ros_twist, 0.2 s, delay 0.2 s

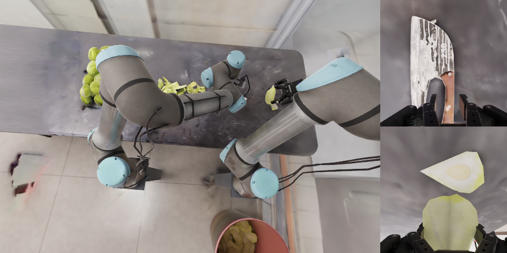R 475 -430 84, -12 77 -62, -99 -10 7, 78. L 487 -163 39, 0 0 -100, -93 37 1, 40. Camera 5 6 896, 30 1 -95, 7 -100 2

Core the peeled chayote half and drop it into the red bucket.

right_twist: {linear: {x: 0.003, y: 0.001, z: 0.049}, angular: {x: 0.00, y: 0.00, z: 0.00}}
right_gripper: {position: 0.038}
left_twist: {linear: {x: 0.003, y: -0.002, z: 0.026}, angular: {x: -0.02, y: 0.01, z: 0.00}}
left_gripper: {position: 0.088}
